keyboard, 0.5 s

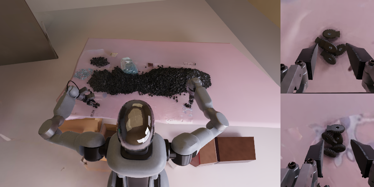R 453 1225 711, 11 99 -3, -28 0 -96, 41. L -422 1232 720, 38 91 16, 38 0 -93, 44. Camera 1273, 0 83 56, 100 0 0

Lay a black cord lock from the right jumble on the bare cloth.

R> d9 f10 s2 i2 e1 j6 x1 L> x1
